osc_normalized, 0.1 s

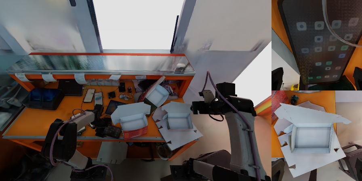R 274 -354 311, 50 0 -87, 0 -100 0, 90. L 253 234 41, 0 -30 -95, 96 -28 9, 89. Camera -74 18 846, 67 1 -74, 1 -100 0

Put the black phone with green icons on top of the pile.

[0.000, 0.000, 0.000, 0.000, 0.000, 0.000, -1.00, 0.000, 0.000, 0.000, 0.000, 0.000, 0.000, -1.00]
